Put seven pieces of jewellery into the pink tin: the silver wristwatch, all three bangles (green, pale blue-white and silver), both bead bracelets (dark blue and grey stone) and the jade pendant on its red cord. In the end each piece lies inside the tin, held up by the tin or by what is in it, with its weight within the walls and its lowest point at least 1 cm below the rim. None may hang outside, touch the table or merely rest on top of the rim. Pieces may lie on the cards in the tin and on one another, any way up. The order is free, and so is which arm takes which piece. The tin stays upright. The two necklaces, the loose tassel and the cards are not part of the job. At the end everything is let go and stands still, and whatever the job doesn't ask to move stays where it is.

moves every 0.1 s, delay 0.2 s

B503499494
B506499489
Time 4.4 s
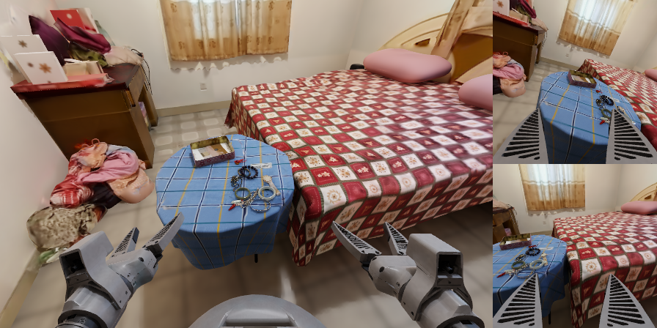C539 R575607328499538592600505498119e551558164 L443610326502536593595469510118e459559164 E500539

B510498484
B512497481
B514496480
B514496480
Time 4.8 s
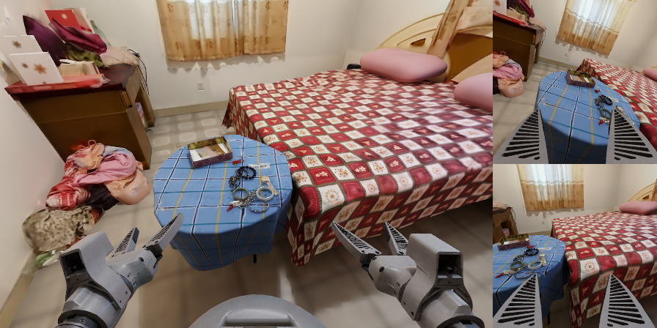C539 R574605327501538592600505497119e548556162 L442607326503536593595469509118e455557164 E500539

B515495480
B515495480
B515495480
B515495480
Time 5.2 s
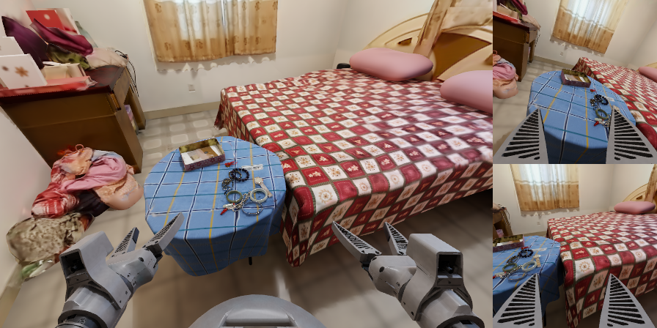C538 R574608325502538592600505496119e546558161 L441610326504536593595469508118e453559163 E500539

B514495480
B514496480
B514496480
B515496480
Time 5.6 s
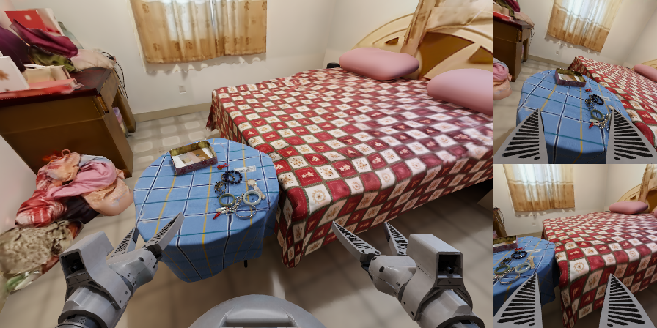C537 R575606332501538592600505497119e549556167 L443608331503536593595469509118e456557168 E500539

B515495480
B515495480
B515495480
B515496480
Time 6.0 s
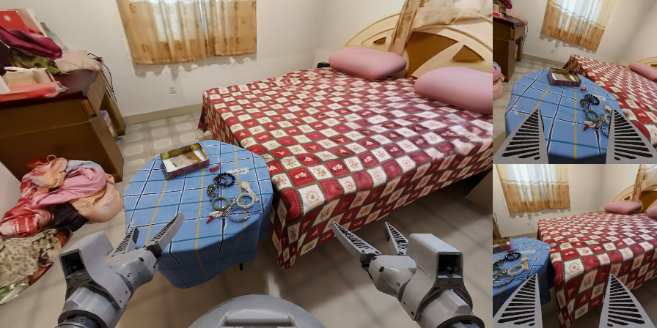C538 R579603331501538592600505497119e552554166 L446606331503536593595469509118e460555168 E500539

B515496480
B515496480
B514495480
B514495480
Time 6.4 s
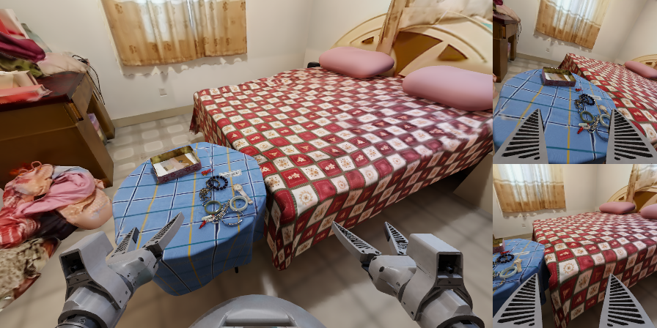C538 R575607331501538592600505497119e549557166 L443609331503536593595469509118e456558168 E500539

B514495479
B515496479
B515496480
B515496480
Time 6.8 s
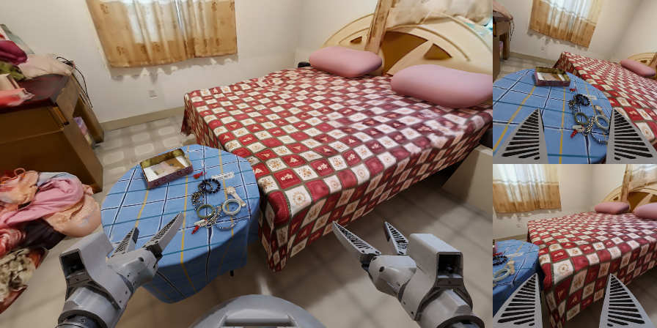C537 R574606335499538592600505499119e552557170 L442609331501536593594469511118e460558169 E500539

B515496480
B515496480
B515496480
B515496480
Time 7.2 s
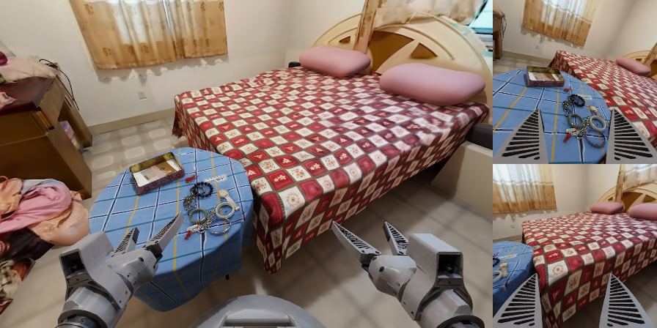C539 R576611327501538592600505496119e548561163 L443613328504536593595469508118e456563165 E500539

B515496480
B515496480
B515496480
B515496480
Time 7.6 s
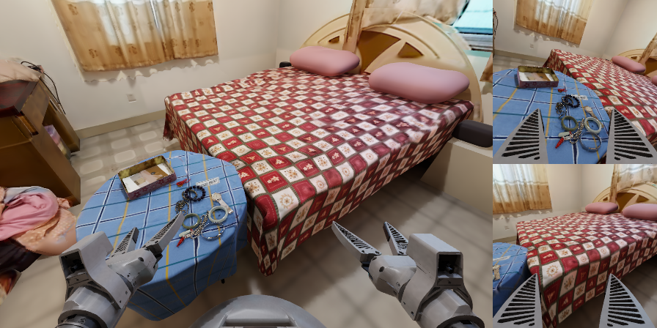C538 R576606329501538592600505497119e550557164 L444609329503536593595469509118e457558166 E500539

B515496480
B515496480
B515496480
B511496485
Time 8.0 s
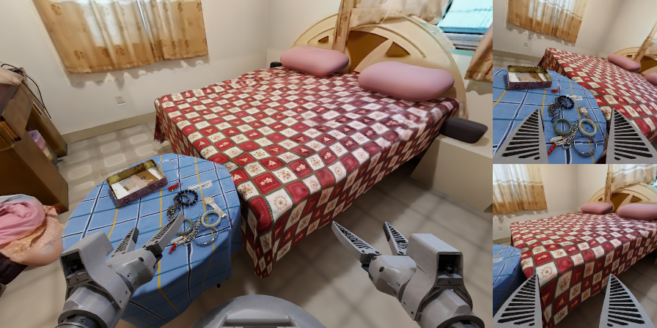C538 R578610329499538592600505498119e554561164 L445613327502536593595469510118e461562164 E500539

B508497491
B505498496
hold
hold
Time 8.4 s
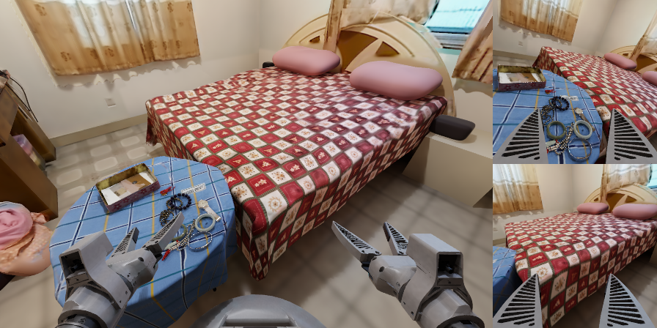C538 R575610330501538592600505497119e549561166 L443613330503536593595469509118e456562167 E500539

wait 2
L500501505498502499500
L501503511497503498500
L504501525495507496493e468553529
L503502534492510494493e457578554
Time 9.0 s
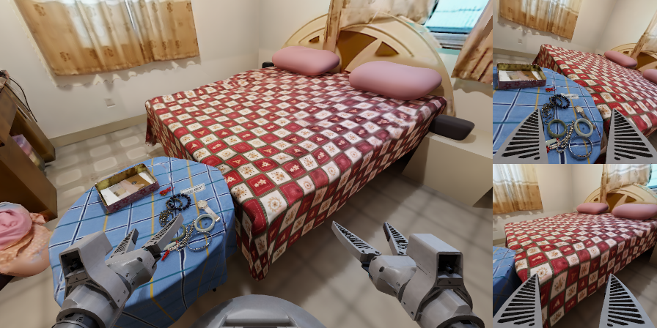C539 R574608328500538592600505498119e550559164 L441612328504539592594468509118e454568169 E500539

L508501547490513495489
L508501555488515495493e416581624
L506502565483517495489e373540641
L500506573477520498493e339491652
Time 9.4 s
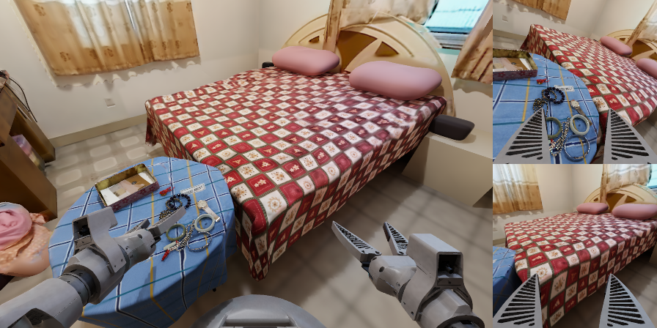C539 R574608328500538592600505498119e550559164 L443616339519549585592460503103e438589188 E500539

L493507582471523503489e324442672
L484508590466524506492e330396692
L467509592461521513488e357359702
L446510593459515519493e401340704
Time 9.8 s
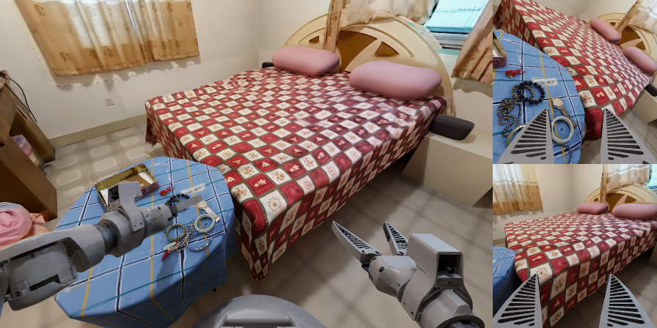C539 R574608328500538592600505498119e550559164 L458621354541557571587451489088e413592221 E500539

L420508589461504526490e447341685
L403502587464495530493e484344663
L399494577469487532488e502344633
L402487567473481533492e517343612
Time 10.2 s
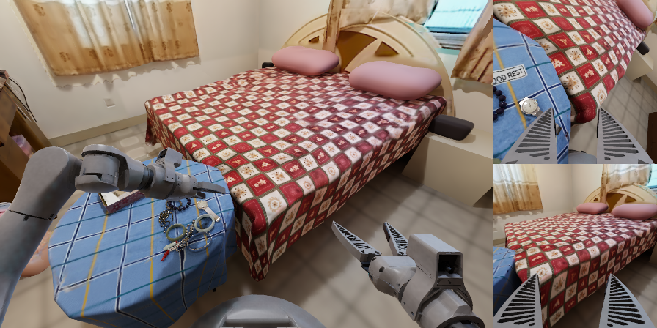C539 R574608328500538592600505498119e550559164 L469629368549578538587455481073e392570265 E500539

L404480555477475533489e524343587
L406478543481470533493e533346570
L406479531484465533489e539348554
L406480521487462533493e546357542
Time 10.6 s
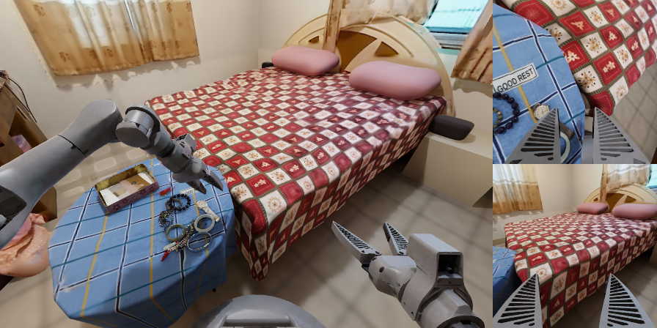C539 R574608328500538592600505498119e550559164 L466633376533592521594469490057e396544292 E500539

L405482514491462532489e545373529
L407485508494464531492e543390520
L411489506498470527488e534413510
L425492505502478521493e523436502
